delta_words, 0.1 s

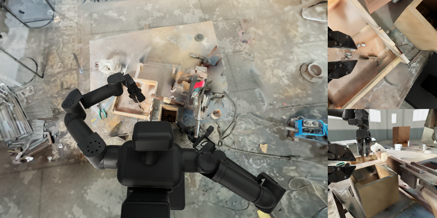R 117 1050 225, -62 37 69, 26 93 -27, 11. L -176 1125 429, 10 99 -13, -78 0 -62, 26. Camera 1254, 1 95 30, 100 -1 0

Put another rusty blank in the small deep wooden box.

R right 29 down 4 near 10 tipnear 4 tipright 4 close 11 L down 8 near 1 tipaway 1 close 1
